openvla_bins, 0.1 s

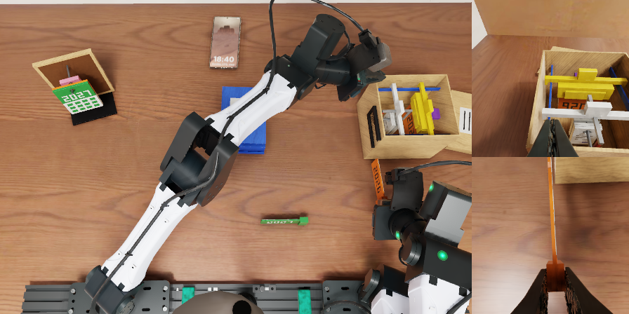R 300 97 797, -2 -23 97, 100 -3 1, 11. L 298 -167 821, 95 6 31, 5 94 -34, 0. Camera 883, 0 -34 -94

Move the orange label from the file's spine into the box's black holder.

128 126 128 128 128 128 0 128 128 128 128 128 128 0
